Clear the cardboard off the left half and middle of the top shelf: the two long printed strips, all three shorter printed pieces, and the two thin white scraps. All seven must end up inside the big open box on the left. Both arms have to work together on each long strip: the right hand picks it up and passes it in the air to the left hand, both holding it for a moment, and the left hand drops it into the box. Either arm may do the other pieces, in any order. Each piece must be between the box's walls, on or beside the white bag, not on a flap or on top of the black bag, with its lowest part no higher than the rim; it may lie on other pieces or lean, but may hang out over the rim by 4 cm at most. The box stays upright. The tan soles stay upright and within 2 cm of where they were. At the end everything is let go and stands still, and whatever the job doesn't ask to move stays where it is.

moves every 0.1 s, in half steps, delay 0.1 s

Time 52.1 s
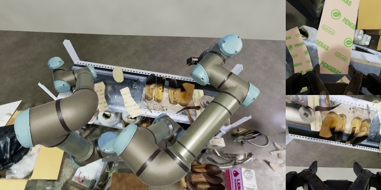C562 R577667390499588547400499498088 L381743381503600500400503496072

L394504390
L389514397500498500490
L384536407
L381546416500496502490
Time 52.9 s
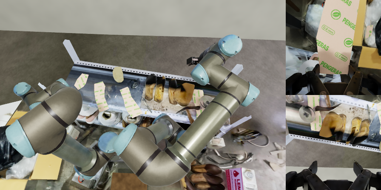C562 R577667390499588547400499498088 L339759349501600500400501493072

L383586446
L383586446
L383586446500498500490
L383584446
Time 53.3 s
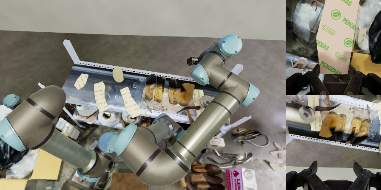C562 R577667390499588547400499498088 L315776339502600500400502491072

L384584443500496502490
L384586443
L382586444
L383586446500498500490
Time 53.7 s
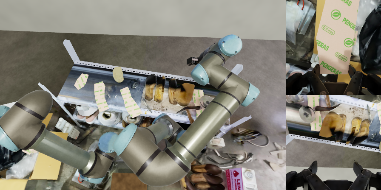C562 R577667390499588547400499498088 L296790330501600500401501490072

L387590445
L391594447498496500490
L410610454
L427626462
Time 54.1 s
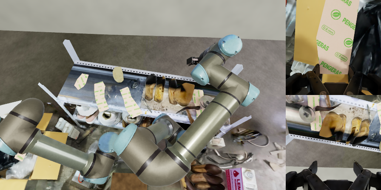C562 R577667390499588547400499498088 L276807321500600500401500488072

L457642477
L476646487
L493628495
L498610496
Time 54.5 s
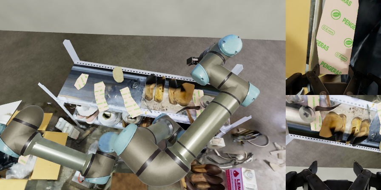C562 R577667390499588547400499498088 L271833318501600500401500488072

L500576496
L500556498
L498524498
L498510498
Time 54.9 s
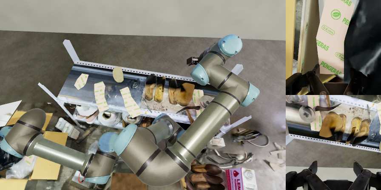C562 R577667390499588547400499498088 L271844318501600500401501488072

hold
hold
L500500498500498500515
L500500498500498500515
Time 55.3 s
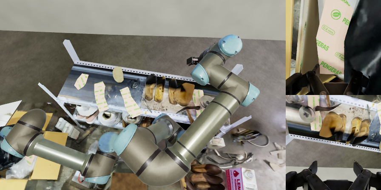C562 R577667390499588547400499498088 L271844318501600500401500488072

L500482500500498500515
L500464500500500500505
L500422500
L498394500
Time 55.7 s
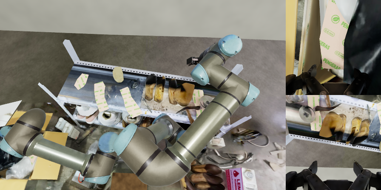C562 R577667390499588547400499498088 L271839318501600499401501487087

L508364503
L517354506
L550358516500502502500
L576372527500504502500
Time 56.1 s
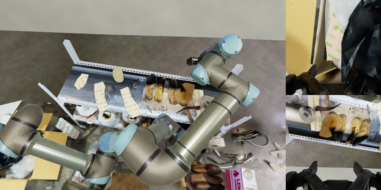C562 R577667390499588547400499498088 L274814318501600500401501487087

L605394536500506500500
L613404539
L622414540502506500500
L622412540
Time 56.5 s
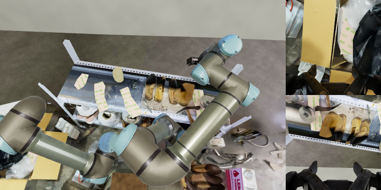C562 R577667390499588547400499498088 L295796325501600499400501490087

L622414542500506502500
L622414542500506502500
L622416540500506502500
L622414540500504500500
